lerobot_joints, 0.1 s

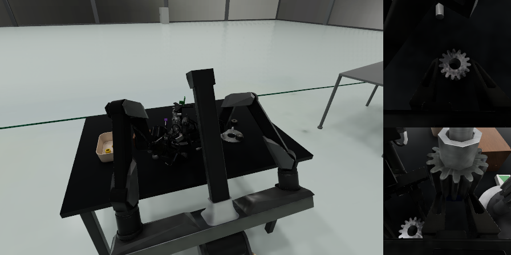R joints 47 114 -54 -51 20 -31, 322 80 77, 26 92 -31, 96 -27 2, 22. L joints -38 99 -24 -46 -21 38, 249 59 24, 19 -77 -60, -97 -26 3, 42. Camera -512 246 680, 81 -25 -53, -29 -96 0
{"right_j1.pos": 46.9, "right_j2.pos": 113.8, "right_j3.pos": -53.8, "right_j4.pos": -50.9, "right_j5.pos": 20.2, "right_j6.pos": -31.3, "right_grip.pos": 23, "left_j1.pos": -37.7, "left_j2.pos": 99.4, "left_j3.pos": -24.5, "left_j4.pos": -46.5, "left_j5.pos": -20.9, "left_j6.pos": 38.3, "left_grip.pos": 45}

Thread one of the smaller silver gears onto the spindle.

{"right_j1.pos": 46.9, "right_j2.pos": 113.8, "right_j3.pos": -53.8, "right_j4.pos": -50.9, "right_j5.pos": 20.2, "right_j6.pos": -31.3, "right_grip.pos": 0, "left_j1.pos": -39.7, "left_j2.pos": 91.6, "left_j3.pos": -28.3, "left_j4.pos": -37.5, "left_j5.pos": -19.7, "left_j6.pos": 37.5, "left_grip.pos": 32}
